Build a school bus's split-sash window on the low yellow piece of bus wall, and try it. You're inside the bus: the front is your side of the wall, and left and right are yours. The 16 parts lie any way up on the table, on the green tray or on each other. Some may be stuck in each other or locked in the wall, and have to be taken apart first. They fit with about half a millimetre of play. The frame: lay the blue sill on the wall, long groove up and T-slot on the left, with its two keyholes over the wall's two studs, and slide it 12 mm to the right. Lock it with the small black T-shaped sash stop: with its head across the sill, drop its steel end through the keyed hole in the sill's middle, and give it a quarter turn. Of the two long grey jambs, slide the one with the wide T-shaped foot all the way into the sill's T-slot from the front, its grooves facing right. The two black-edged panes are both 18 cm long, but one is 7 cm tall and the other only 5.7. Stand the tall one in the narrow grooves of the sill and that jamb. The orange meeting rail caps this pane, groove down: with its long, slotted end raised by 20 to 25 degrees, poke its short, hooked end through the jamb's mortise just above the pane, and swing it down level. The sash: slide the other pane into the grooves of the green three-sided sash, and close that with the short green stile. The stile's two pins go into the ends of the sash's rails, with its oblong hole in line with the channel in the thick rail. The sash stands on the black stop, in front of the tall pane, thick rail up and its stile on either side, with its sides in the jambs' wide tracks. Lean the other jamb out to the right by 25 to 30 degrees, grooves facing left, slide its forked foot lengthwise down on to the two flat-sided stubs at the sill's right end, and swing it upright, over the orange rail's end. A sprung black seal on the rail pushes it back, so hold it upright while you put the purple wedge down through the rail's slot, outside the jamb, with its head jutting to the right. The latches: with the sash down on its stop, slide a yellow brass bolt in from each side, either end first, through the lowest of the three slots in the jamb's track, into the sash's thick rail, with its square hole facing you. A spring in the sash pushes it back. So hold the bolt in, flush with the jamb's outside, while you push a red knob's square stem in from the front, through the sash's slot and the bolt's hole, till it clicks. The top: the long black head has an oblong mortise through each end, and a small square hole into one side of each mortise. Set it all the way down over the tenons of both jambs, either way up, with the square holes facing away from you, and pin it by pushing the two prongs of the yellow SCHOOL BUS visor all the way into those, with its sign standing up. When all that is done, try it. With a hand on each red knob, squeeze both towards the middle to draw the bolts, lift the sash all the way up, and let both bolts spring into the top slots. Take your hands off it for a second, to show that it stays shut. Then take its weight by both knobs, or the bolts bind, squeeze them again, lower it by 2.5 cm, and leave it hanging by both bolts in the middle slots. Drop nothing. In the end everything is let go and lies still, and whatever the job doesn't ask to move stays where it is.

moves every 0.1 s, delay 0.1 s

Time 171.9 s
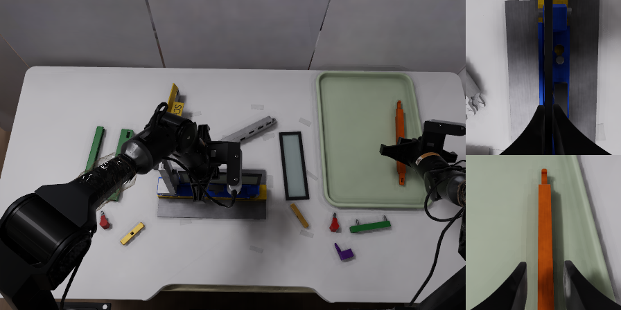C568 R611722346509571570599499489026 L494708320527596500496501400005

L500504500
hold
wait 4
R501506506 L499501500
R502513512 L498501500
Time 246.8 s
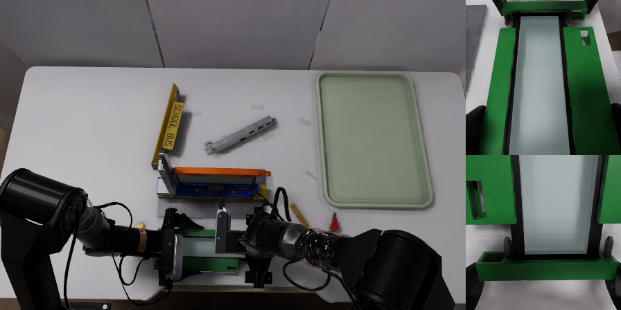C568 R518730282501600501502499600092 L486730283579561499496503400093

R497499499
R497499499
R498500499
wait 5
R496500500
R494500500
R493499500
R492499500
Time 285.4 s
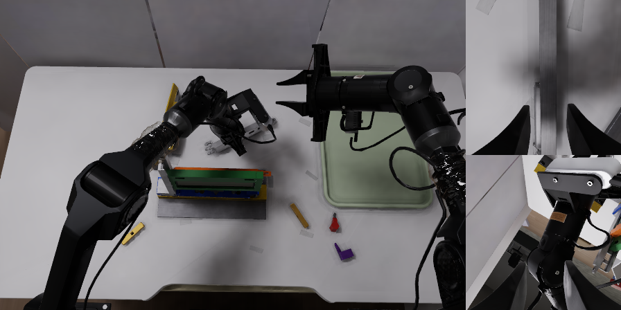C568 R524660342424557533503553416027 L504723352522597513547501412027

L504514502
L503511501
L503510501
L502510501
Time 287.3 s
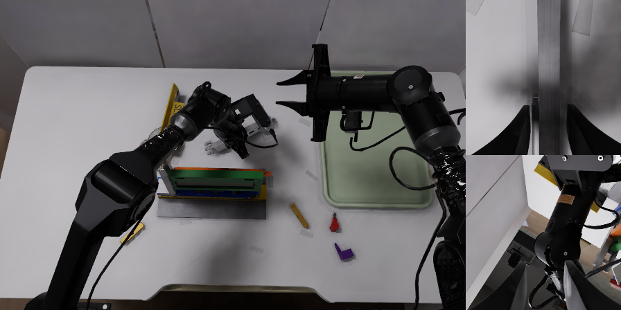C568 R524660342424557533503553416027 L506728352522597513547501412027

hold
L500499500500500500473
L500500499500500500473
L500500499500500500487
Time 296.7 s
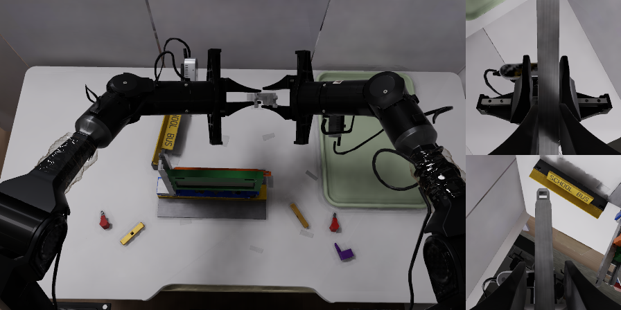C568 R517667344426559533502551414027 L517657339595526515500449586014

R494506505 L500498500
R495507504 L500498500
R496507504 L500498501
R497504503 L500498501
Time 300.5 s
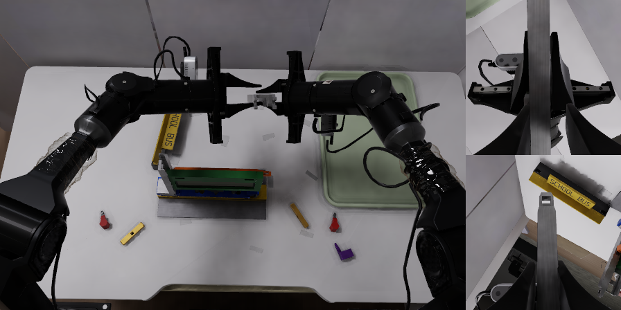C568 R515669345427560534502552414014 L517656340596525515499448586026

R500497500 L500503500
R500498500 L500503500
R500498500 L500503500
R500497500 L500503499
R500497500 L500504499
R500497500 L500504499
R500497500 L500504499
R500498499 L500504499
R500498500 L500504500
R500498500 L500504500
R500498500 L500503499
R500498500 L500503499
R500498500 L500503499
R500498500 L500503499
L500503499
R500498500 L490500497
R500498500 L480498496
L474496493
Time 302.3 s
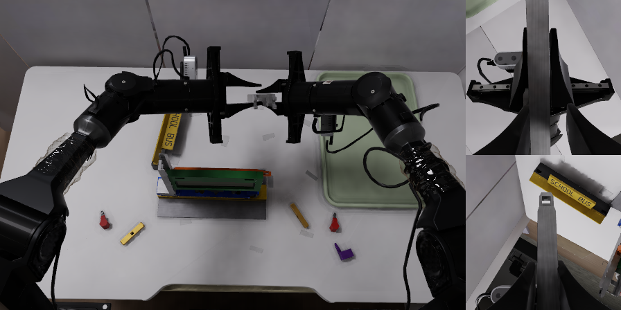C568 R515669345427559534502552414014 L516655339596524515499448586026

L470497493
R504493501496505505490 L479499495
R508487501492510509490 L490503495
R511482501489513513490 L497506496
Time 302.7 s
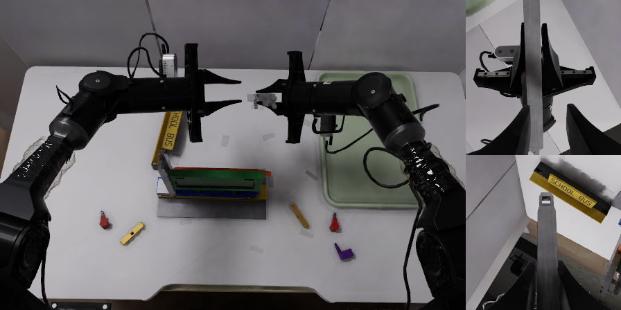C568 R516669345426558535498549413014 L507652339596523517497448585026

R513477501488515515490 L500506495
R513475500489515516490 L500506495
R512475499488515516490 L500506496
R512476499488515516490 L500506496
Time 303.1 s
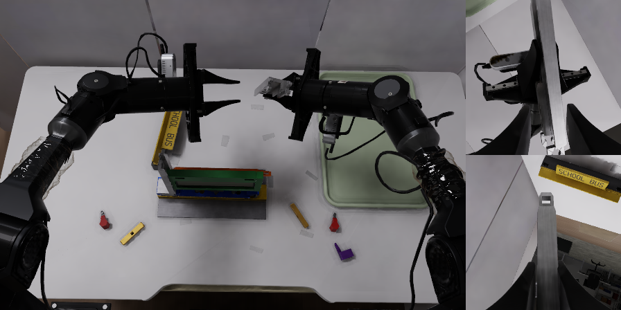C568 R520663346424551540476536410014 L507652339596523517498448585026

R513476500488515516490 L500506496
R514476500489515517490 L500506496
R514476501489515517490 L500506496
R515476501489514517490 L500505496
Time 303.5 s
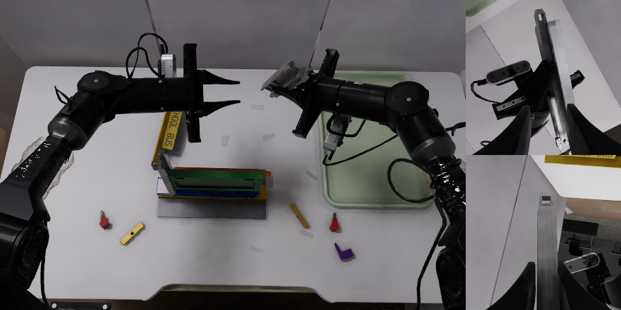C568 R524657346423544546457518411014 L507653338596524516498448586026

R515476502489514517490 L500503498
R516476501489514518490 L500502499
R516476501488514518490
R516476501489514518490 L509491504499496499506
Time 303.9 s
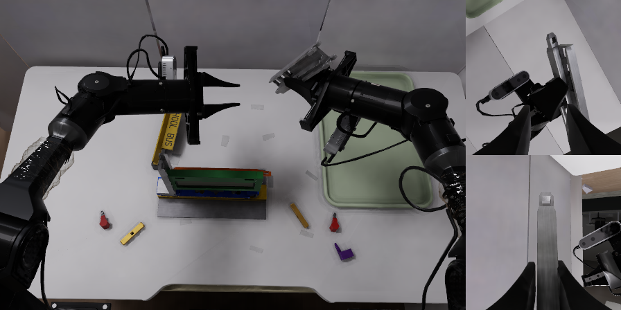C568 R528651347423536553443498418014 L507653338596525516499448586026

R516476500489514518490 L519481509499492498506
R516478500490513518490 L529474512498489497512
R516478500490512518490 L535469513498488495509
R513483500493509514490 L528475511498490495505
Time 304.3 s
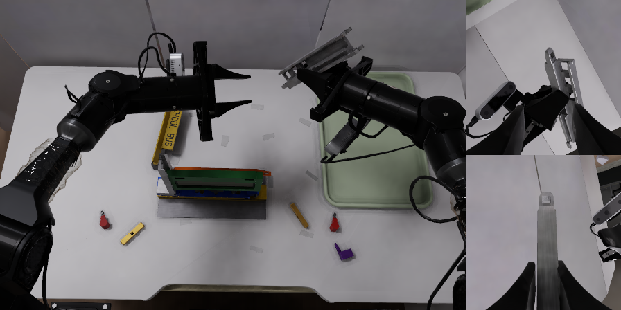C568 R533645347425528560434477428014 L515648340594524522493449586040

R512484500493508513490 L526477510497491495508
R511485499494508512490 L524481509497491495507
R511485499494507511490 L524483509497492495500
R509486499496506509490 L520488508497493496500
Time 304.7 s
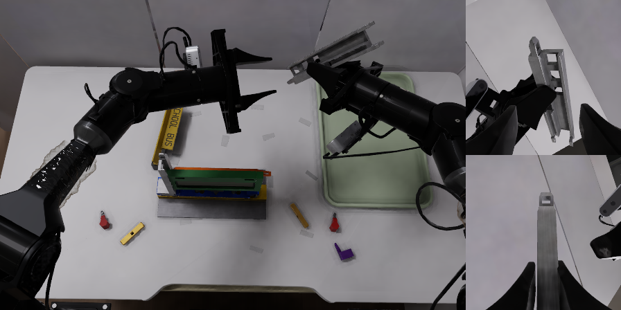C568 R537641347427524564432464436014 L523641341593520529484451585047

R509486499495506510490 L517492508497495496500
R510487499495506510490 L515494508497496496500
R510487499495506510490 L513496507498496497500
R509488499496505509490 L512497506498496497500
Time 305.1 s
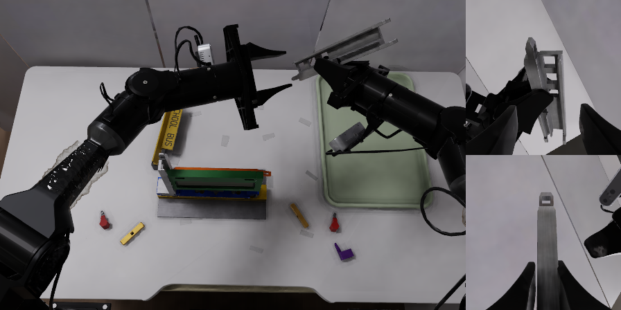C568 R540639347429521567432455442014 L528639342593518532480452586047

R507489499497504508490 L510497506498497498500
R507489499497504508490 L507497505498498498500
R508489498497504508490 L504498505498498498500
R508489498496505508490 L503500504
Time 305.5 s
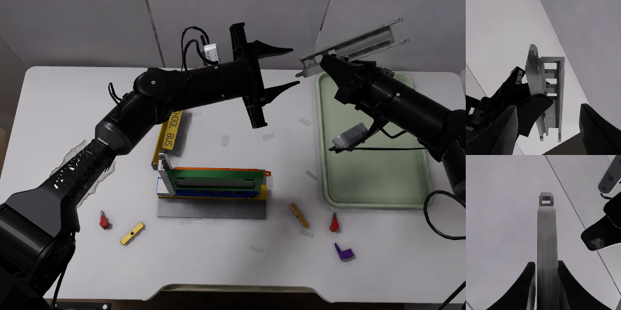C568 R542637347430518570433448447014 L530638343593517533478454586047

R506490498497503506490 L503500504
R503492499499502504490 L503500504
R502494499 L502500504
R501494499 L502500504
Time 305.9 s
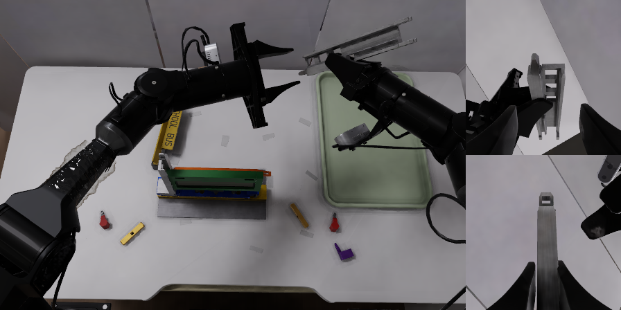C568 R543636347431517571434444450014 L530638343593517533478454586047

R501494499 L502500504
R501494499 L502500504
R501494499 L502500504
R501494499 L502500503
R501494499 L501499502
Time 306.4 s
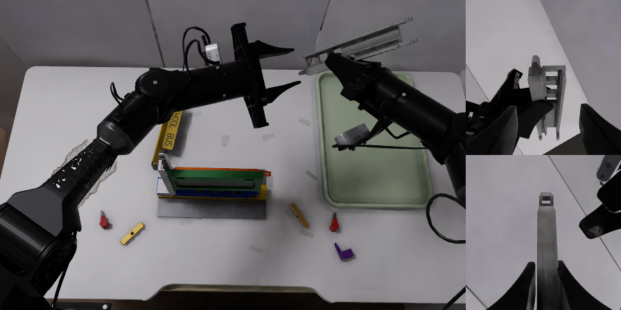C568 R543636347431517571434444450014 L530639343593517533478454586047

R501495499
R501496499
R501498500
hold
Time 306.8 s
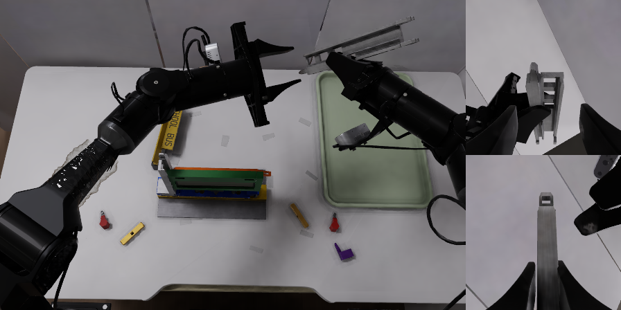C568 R543635347432516571434444449014 L530639344592517534477454586047

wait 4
L505502502
L509504504
L512505505
L512505505
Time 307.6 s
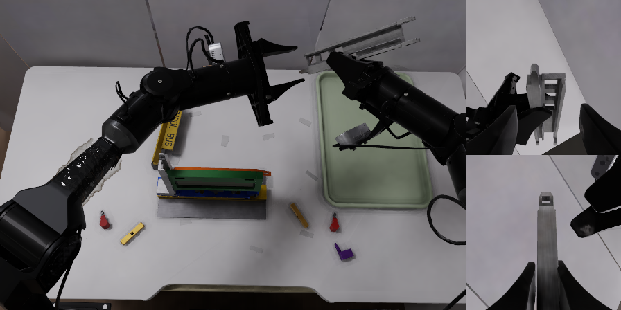C568 R543634347432516571434444450014 L533639344593517534477454586047

L512504505
L512503505500499500500
L512503505
L512503505
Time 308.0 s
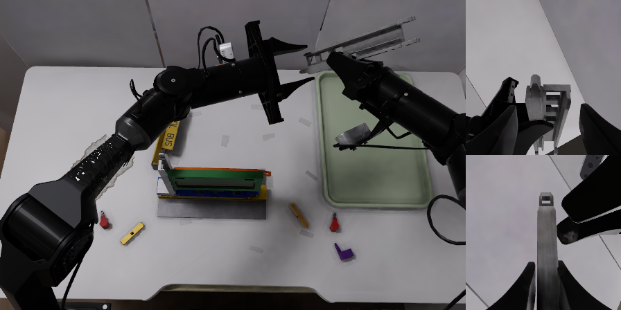C568 R543634347432516571434444450014 L537640346593516534476456586047

L508503504
L505505503
L504507502
L504507501
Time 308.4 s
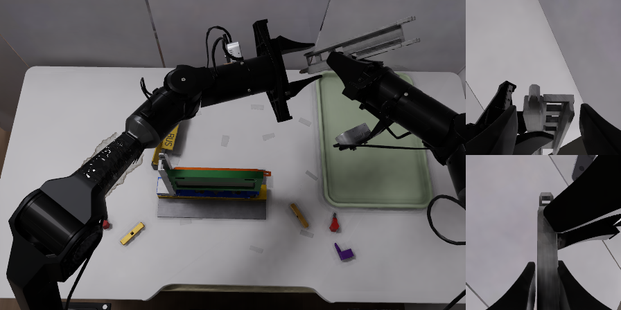C568 R543634347432516571434444450014 L540641347592516534475456587047

L503505501
L501502501
L500497500
L499494500
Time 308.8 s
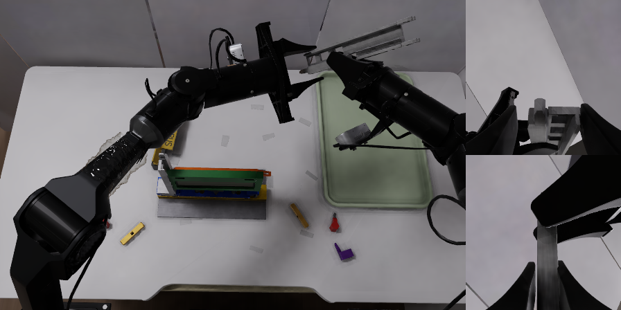C568 R543634347432516571434444450014 L541643347592517534476456586047

L499495500
L499497500
hold
hold
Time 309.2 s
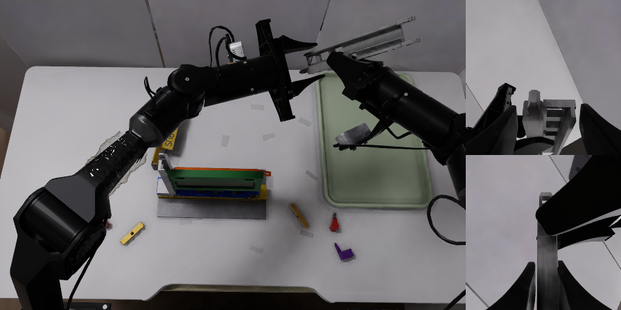C568 R543634347432516571434444450014 L541641348592516535475456586047

hold
hold
L499501499501501501460
L499500499501500500460
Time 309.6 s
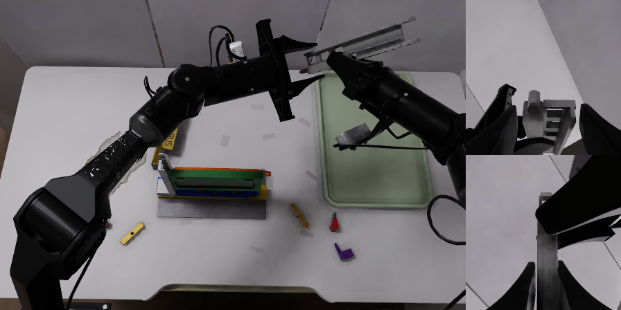C568 R543634347432516571434444450014 L541641348592517535476455586036

L499500500501500500465
L499500500501500500465
L499500499501500500465
hold
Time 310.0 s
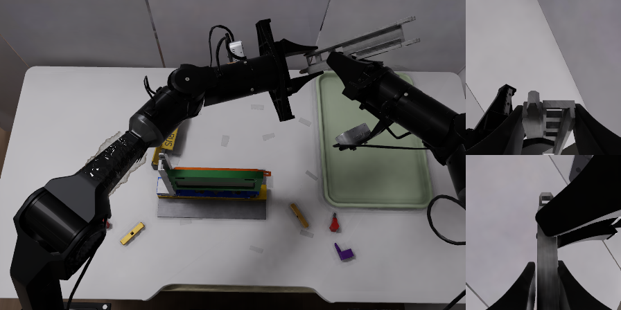C568 R543634347432516571434444450014 L541641348592517535476455586036

hold
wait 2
R500500500500500500515
R500500500499500500515
R500499500499500501511
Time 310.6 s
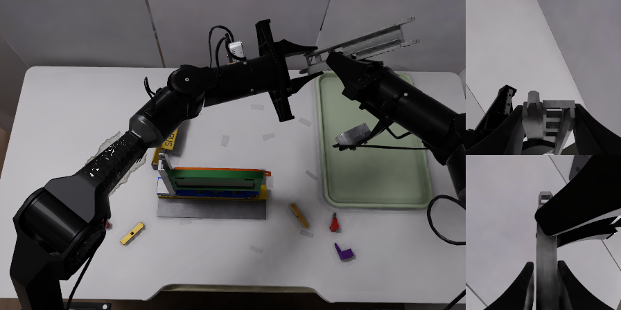C568 R543634347432515571435444449026 L541643347592517535476454586036

L500494500
R500504500 L500493501
R500504500 L500494501
R500503500 L500493500
R500504500 L500493501
R500504500 L500493501
R500504500 L500493501
R500504500 L500493501
R499504500 L500493501
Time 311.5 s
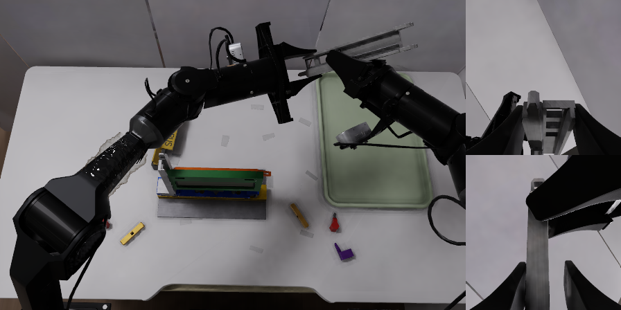C568 R543633347432515572435443450027 L541643347592518535477454586036

R499504500 L500495500
R499503500 L500497500
R499503500
R499504500
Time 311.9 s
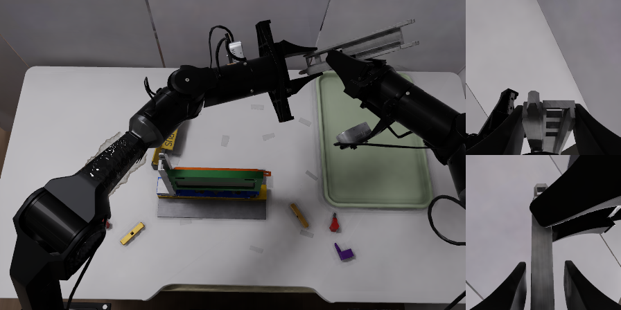C568 R543633347432515572435443450027 L541642348592517535476454586036

R499504500
R499504500
R499504500
R507502493
R514501486
R518501480
R517504477
R517520480499497492500
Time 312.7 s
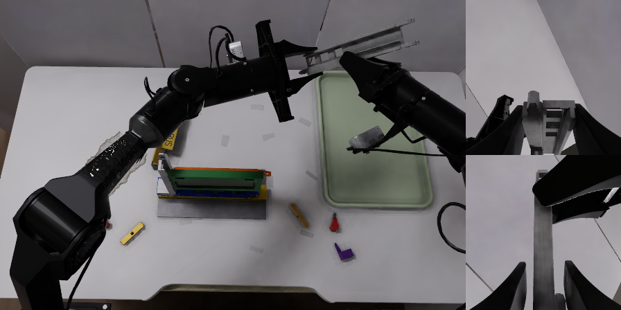C568 R550630342433513573435443450027 L541642348592517535476454586036

R517535484499496485500
R512537489500496485500
R510542492500495482500
R510545493500494481500
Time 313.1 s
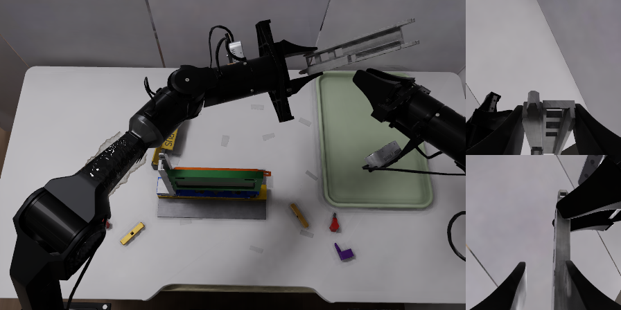C568 R555638339434521572429453448027 L541642348592517535476454586036

R508540494499494484500
R508545494498493483500 L504501496505503503490
R509550493498492482500 L508502492511506506490
R508545493497493485500 L508503492511506506490
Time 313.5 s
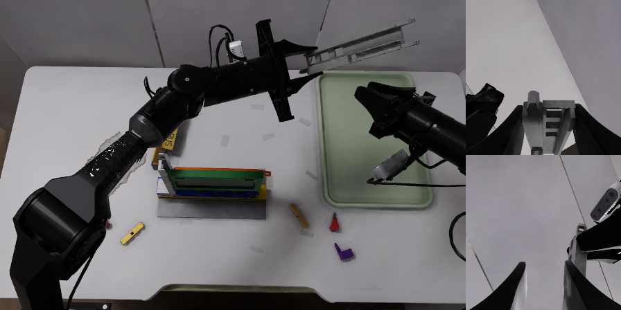C568 R558647337435531569424467444027 L541641347592517535477451584036

R508547491497491484500 L510508489513508508490
R509550489497490483500 L512512487514510509490
R507544490497491486500 L510512489512508508490
R508546487497490485500 L511512488513509508490
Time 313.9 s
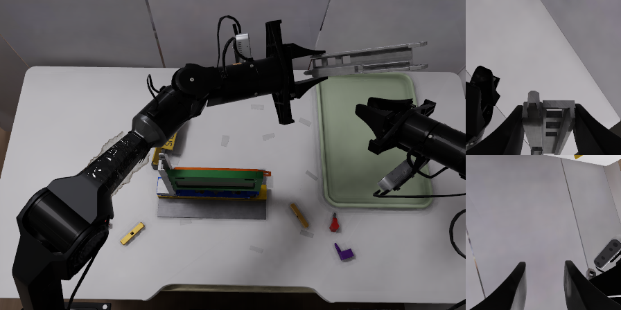C568 R561659335437542565424480438027 L544642344594519530488437577036

R509548485497488484500 L511513488514509509490
R507542486497489487500 L509511490512508507490
R507544483497487486500 L509512489513509508490
R508547480497486485500 L510513488514510508490
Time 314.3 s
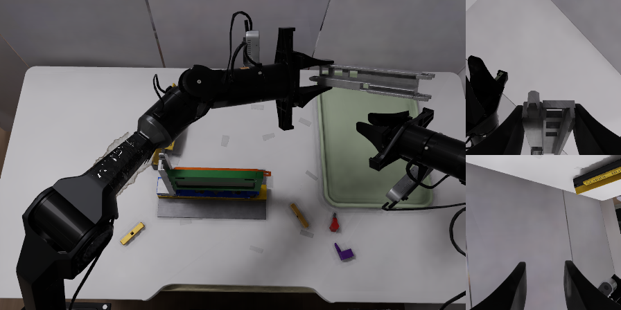C568 R564669332438551559427491432027 L546643341594522525499427568036

R506540483497488488500 L508512490512508507490
R507542480496486488500 L509513488513509508490
R508544477496484487500 L509514488515510508490
R506538479496486489500 L508512490512508507490
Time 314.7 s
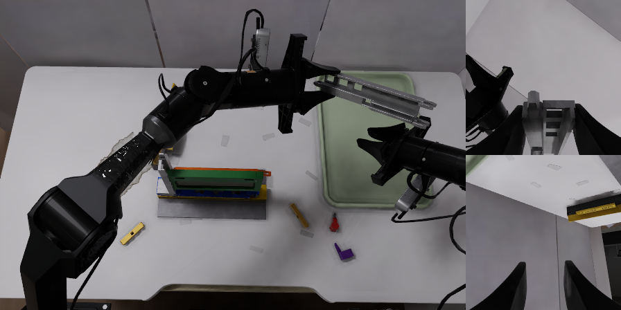C568 R567679327439560552436500424027 L548645338595525520510417555036

R506540475496485489500 L508514489513509507490
R507542472496483489500 L508514488514509508490
R505535476496485491500 L506513491512508507490
R505536473496483491500 L507514490513509507490
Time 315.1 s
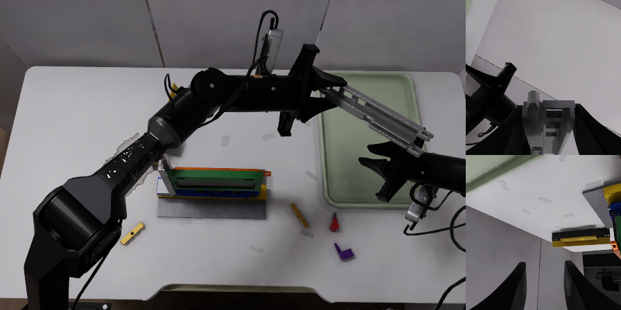C568 R570688321441568543447507415027 L550648335594529515521411541036

R505539469496481491500 L507515489514510508490
R503532473496484493500 L506514492511508507490
R503533469496482493500 L506515490512509507490
R505535466496479493500 L506516489514510508490
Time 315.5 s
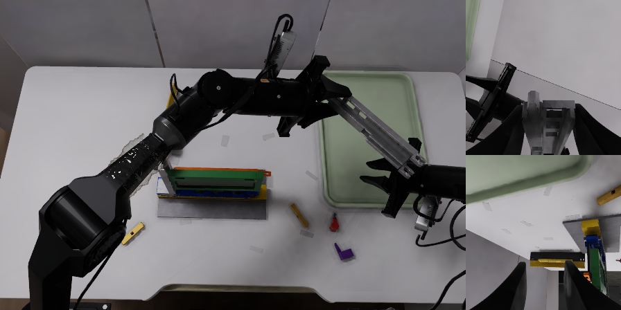C568 R572696315441574534460510409027 L552650332594533511529408527036

R505539460496475493500 L507517488518512509490
R505539456496474493500 L507518487519513509490
R504537455496473494500 L507520487519513509490
R504535454496473495500 L506520488519513509490
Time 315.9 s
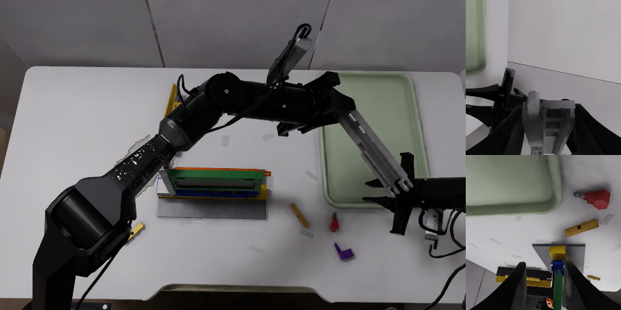C568 R574706305442579519484512402027 L553654328592539506539408503036

R503533453496473497500 L505520489519513509490
R503531453496473498500 L504520490519513510490
R502529453496472500500 L503520490518514510490
R501528453496472500500 L503521490518514509490
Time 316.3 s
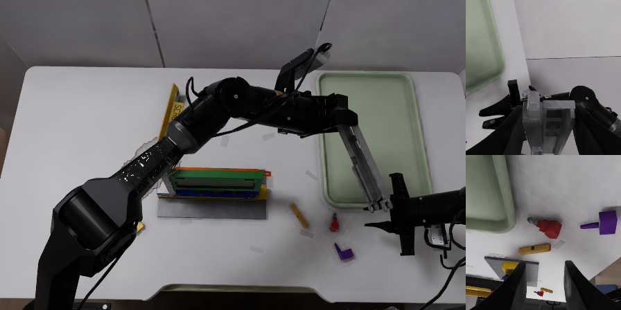C568 R576714293442581503511511401027 L554658325589546503546414478036

R498526457497476501500 L502521490518514509490
R495525462497480502500 L502521491518514509490
R496518473497487502500 L502521491518514509490
R497512482498492501500 L501521492518514509490
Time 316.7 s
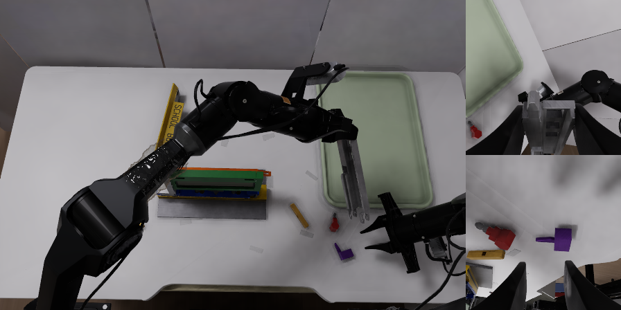C568 R575720284441580491530511405027 L555662322585553499547425454036

R498507487498495501500 L501521492518515509490
R498506488497496501500 L500521493518515509490
R498505488497496501500 L499521493518515509490
R497505488497496501500 L499521494518515509490
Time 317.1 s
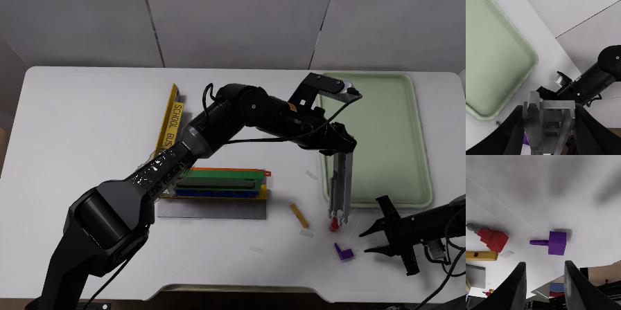C568 R576720283442581491531512406027 L554666320579561498543440433036

R498505488497496501500 L498521495517515509490
R498505488497496501500 L498522495517516509490
R497505488497496501500 L497522496517516510490
R497505488497496501500 L496522496517516510490
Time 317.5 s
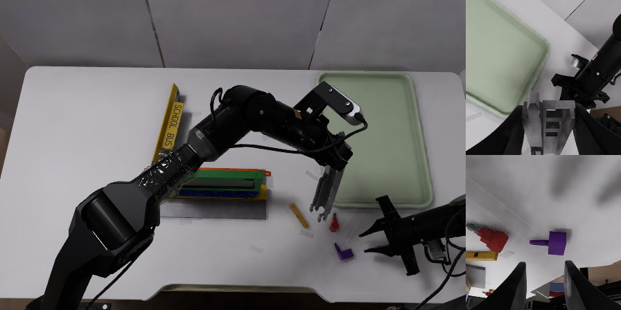C568 R576720283442581491531512406027 L554671319574568497535458416036

R498505488497496501500 L495522496517516510490
R498505488497496501500 L495521496517516510490
R497505488497496501500 L494521497517517510490
R497505488497496501500 L493522498516517510490
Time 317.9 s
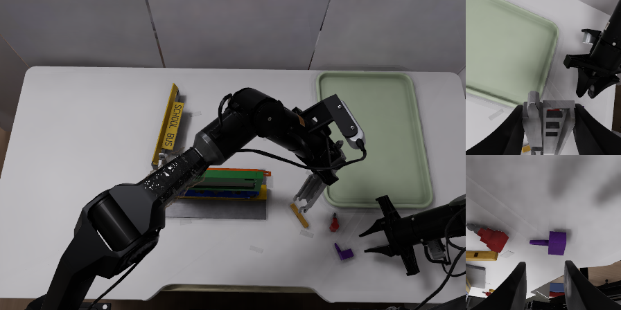C568 R576720283442581491531512406027 L552675317567575498522478405036

R497505488497496501500 L492522498515516510490
R498505488497496501500 L492521499513515509490
R498505488497496501500 L492519499510512508490
R498505490497497501500 L492518498507509507490
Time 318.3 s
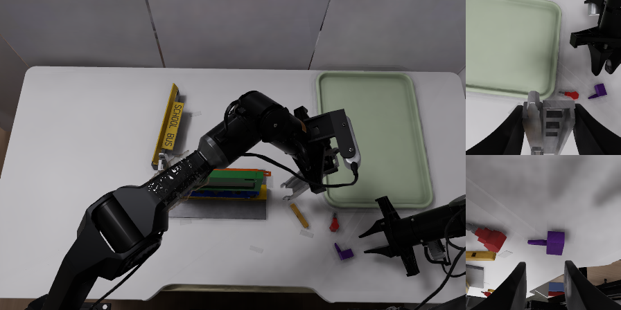C568 R575721282442580490532511406027 L550678317561580499507494400036

R498504491498497500500 L492518498505507506490
R498504492498498500500 L492517498503506505490
R498504492498498500500 L492513498503506504490
R498503493498497501500 L493509499503504503490
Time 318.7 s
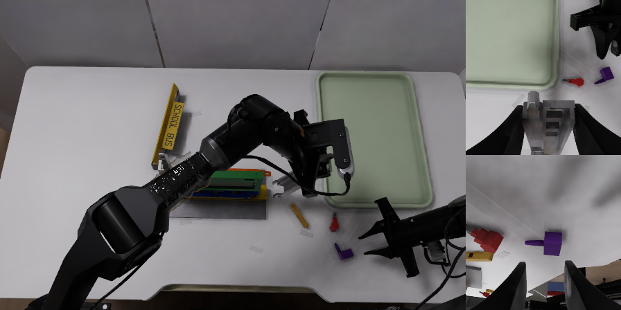C568 R575721282442580489532511406027 L548683316557582498500497400036

R498503493498497501500 L494506500503503503490
R498503493498497501500 L496505501502501502490
R498503493498497501500 L498504502
R498503493498497501500 L498504501
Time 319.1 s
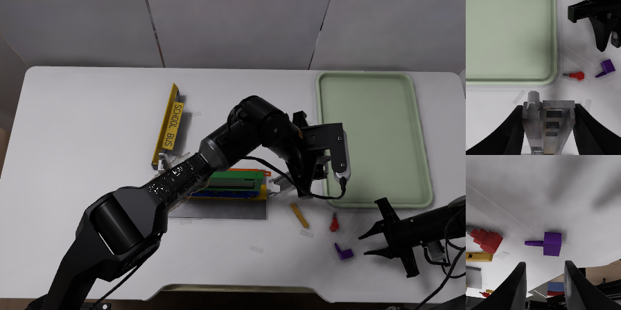C568 R575721282442580489532511406027 L547683316556583498498499400036

R498502493498498501500 L498504501
R498502493498497501500 L498504501
R499502494 L498504501
R498502494 L498504501
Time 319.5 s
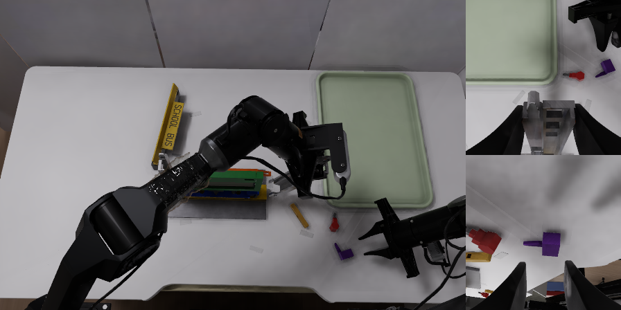C568 R575721282442580488533510406027 L547683316555583498498499400036

R498502495 L499503501
R498501495 L500502501
R498501495
R499501495
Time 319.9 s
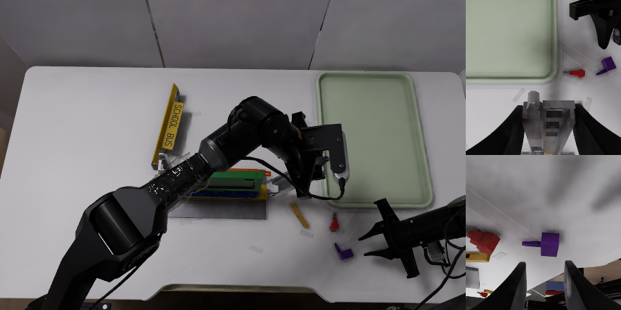C568 R575721281442580488533510406027 L547684316555584499498500400036

R499501495
R498501495
R498501495
R498501495
R498501495
R498501495
R498501496
R499501497
R499500498
